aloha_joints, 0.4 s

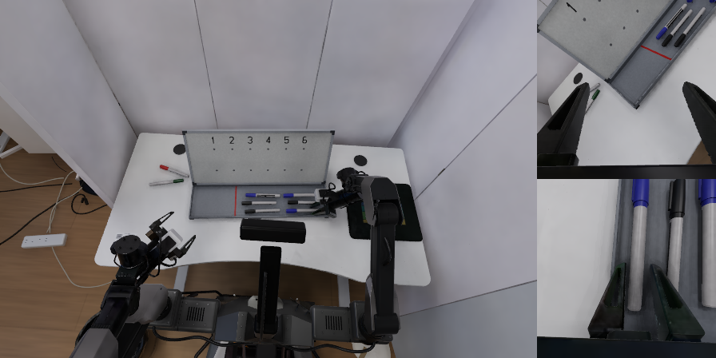R joints 8 138 -90 35 43 -91, 384 -157 24, -10 70 -71, 99 14 0, 23. L joints 3 38 -12 -9 -26 42, 189 265 242, 85 -38 -36, -52 -70 -49, 88. Camera -109 5 1059, 51 2 -86, 8 -100 3
[0.046, 0.662, -0.212, -0.163, -0.447, 0.727, 0.96, 0.132, 2.405, -1.568, 0.609, 0.752, -1.580, 0.25]

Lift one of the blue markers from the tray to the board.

[0.048, 1.157, -0.429, -0.340, -0.669, 1.163, 0.77, 0.132, 2.405, -1.568, 0.608, 0.754, -1.580, 0.00]
